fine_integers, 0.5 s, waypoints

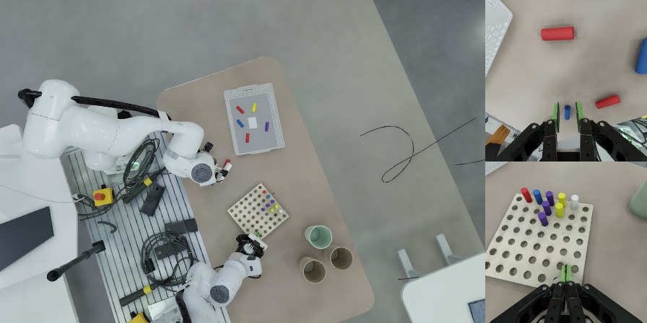R 421 -152 30, 55 34 -76, 53 -85 0, 0. L 326 250 44, 2 35 -94, -75 -61 -25, 30. Camera 406 -19 1437, 5 13 -99, 94 -35 0
42069,-15150,2975,-26776,-7600,-9838,8,32559,25044,4414,-25501,11606,1825,2967

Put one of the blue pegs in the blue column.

41812,-15269,2775,-26867,-7664,-9750,8,31373,27612,4214,-25155,12109,5037,2898
